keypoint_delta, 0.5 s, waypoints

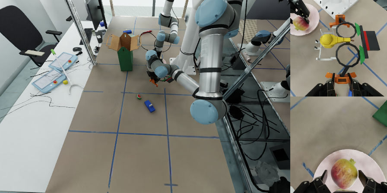R 115 943 1071, -12 98 -12, -68 0 73, 88. L 87 836 742, 15 98 14, 68 1 -73, 39. Camera 996, 1 83 57, 100 -1 0

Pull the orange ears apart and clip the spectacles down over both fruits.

R507444508490500504503500491 L500500500474499528526500472
